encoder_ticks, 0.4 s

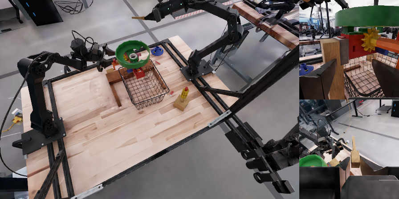R joints -54 57 67 -37 -19 8, 220 -227 344, 49 75 -45, 72 -63 -27, 14. L joints 41 122 66 63 71 -6, 180 -6 195, -51 -86 3, -86 51 0, 57. Camera -445 102 774, 44 -23 -87, -46 -89 1
1437,2692,2805,1622,1835,2142,14,2511,3440,2801,2767,2861,1976,57

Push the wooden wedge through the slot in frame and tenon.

1425,2674,2720,1664,1763,2043,0,2511,3440,2802,2767,2861,1976,58
